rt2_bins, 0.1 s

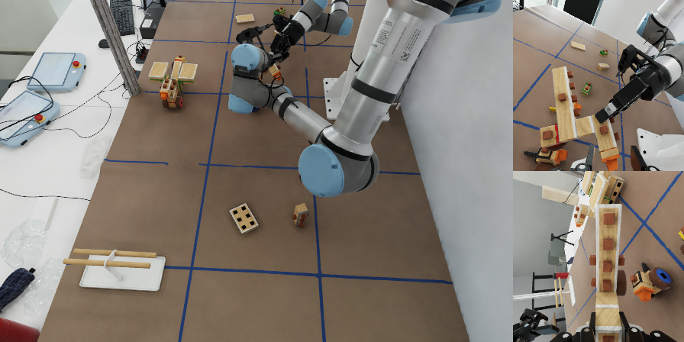R 377 25 201, 60 65 -47, -29 -36 -88, 32. L 384 117 265, -23 -77 -60, -91 -6 42, 45. Camera 385 1124 1007, 2 -57 -82, -100 -4 0

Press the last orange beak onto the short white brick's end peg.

0 125 125 125 124 116 145 255 128 127 127 128 128 128 123
